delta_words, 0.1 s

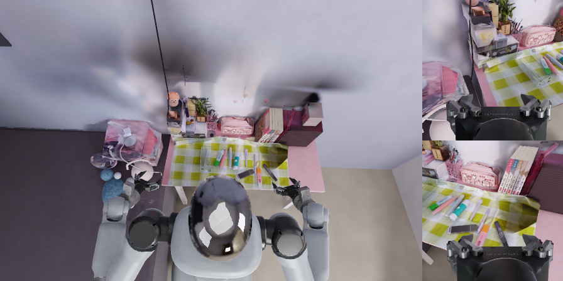R 370 1167 386, -19 66 73, 96 -2 27, 94. L -299 1151 412, 30 61 74, 92 2 -40, 93. Camera 1361, 0 88 47, 100 0 0

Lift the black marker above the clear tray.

R right 8 down 48 away 25 tipnear 9 ccw 6 tipright 4 close 42 L right 29 down 10 away 12 tipnear 1 cw 12 tipleft 3 close 41
